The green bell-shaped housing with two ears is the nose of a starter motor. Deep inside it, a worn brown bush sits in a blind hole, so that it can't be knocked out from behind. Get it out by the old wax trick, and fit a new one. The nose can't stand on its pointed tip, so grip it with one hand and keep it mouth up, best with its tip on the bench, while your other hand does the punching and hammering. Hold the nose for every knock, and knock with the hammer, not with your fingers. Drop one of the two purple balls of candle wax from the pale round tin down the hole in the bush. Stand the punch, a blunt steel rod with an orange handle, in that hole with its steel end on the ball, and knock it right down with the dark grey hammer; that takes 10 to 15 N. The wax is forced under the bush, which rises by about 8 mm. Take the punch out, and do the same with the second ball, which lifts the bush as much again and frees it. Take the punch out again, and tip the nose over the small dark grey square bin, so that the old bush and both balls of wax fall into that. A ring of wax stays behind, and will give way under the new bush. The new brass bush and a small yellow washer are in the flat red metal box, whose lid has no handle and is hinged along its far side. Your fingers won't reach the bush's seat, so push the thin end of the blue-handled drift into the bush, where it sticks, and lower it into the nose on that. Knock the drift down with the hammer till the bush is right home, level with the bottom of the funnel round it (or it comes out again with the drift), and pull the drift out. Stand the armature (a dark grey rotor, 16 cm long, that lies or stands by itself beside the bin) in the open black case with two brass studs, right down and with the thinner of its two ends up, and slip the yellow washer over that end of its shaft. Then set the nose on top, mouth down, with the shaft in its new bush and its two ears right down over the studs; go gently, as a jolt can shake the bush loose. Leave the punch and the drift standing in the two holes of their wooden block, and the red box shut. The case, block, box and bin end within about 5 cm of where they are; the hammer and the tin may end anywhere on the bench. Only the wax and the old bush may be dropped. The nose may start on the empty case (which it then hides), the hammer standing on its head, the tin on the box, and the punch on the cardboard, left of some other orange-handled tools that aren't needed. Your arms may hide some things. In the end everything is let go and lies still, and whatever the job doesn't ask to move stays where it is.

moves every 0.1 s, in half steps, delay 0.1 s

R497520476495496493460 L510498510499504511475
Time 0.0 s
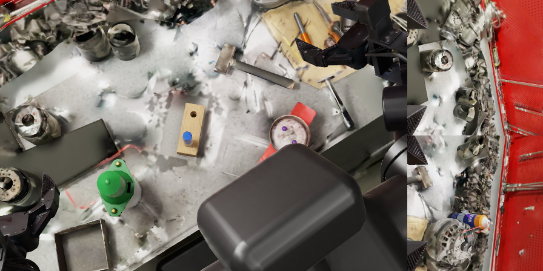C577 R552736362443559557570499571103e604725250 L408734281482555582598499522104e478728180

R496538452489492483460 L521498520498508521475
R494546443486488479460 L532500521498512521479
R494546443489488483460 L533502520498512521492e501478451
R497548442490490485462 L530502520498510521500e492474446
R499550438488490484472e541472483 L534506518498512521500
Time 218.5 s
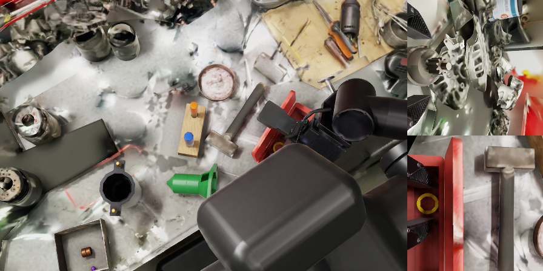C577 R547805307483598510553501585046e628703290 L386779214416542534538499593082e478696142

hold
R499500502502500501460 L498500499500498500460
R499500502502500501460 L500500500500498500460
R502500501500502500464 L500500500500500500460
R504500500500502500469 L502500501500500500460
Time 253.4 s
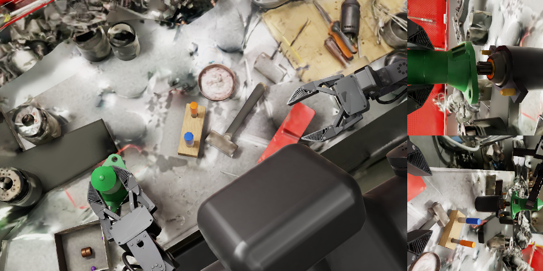C577 R547766314418547469464500593079e636671305 L447748281446538575419500441050e433701164

L503520499
L502514501
L503512499
L504510502
L504510502
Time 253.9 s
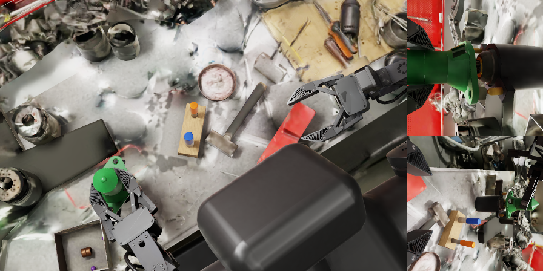C577 R547766314418547469464500593079e636671305 L447753281446538575419500441050e434703164

L502508501
L502506501
hold
hold
L504498502
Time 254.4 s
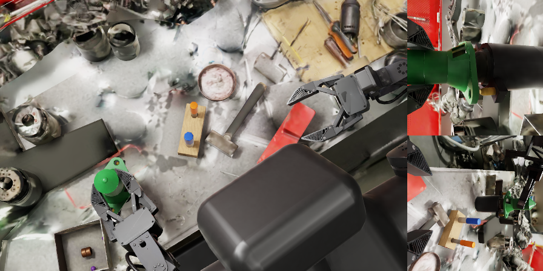C577 R547766314418547469464500593079e636671305 L447755281446538575419500441050e435703164

L504498502
hold
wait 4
L500502500
L497506501500504500490
L498508499
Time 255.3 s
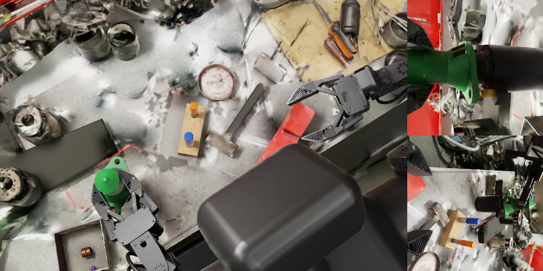C577 R547766314418547469464500593079e636671305 L448755281447538576418501442050e435703164

L496508498
L498510499
L500514500
L500516500
L498516499
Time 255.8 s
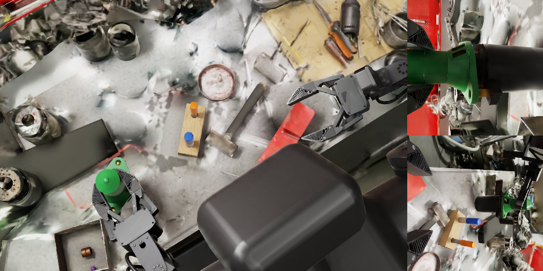C577 R547766314418547469464500593079e636671305 L447757281447538576418500442050e436703164

L500510500
L500508500
L500512500
L500510500
L500510500
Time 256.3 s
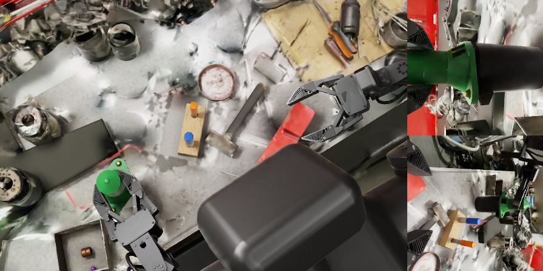C577 R547766314418547469464500593079e636671305 L447760281447538576418500443050e437704164

L500512500
L500510500
L500504500
hold
hold
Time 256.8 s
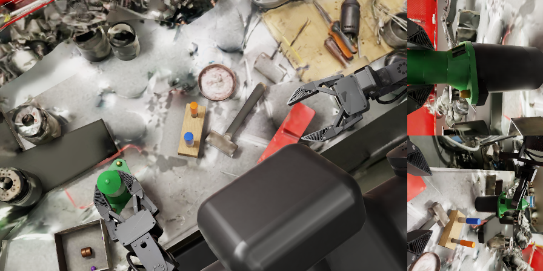C577 R547766314418547469464500593079e636671305 L447761281447538576418500443050e437705164

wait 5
L500502500500500500536
L500502500500500500536
L501500498500498500532
L500498500501498498514
L500472500
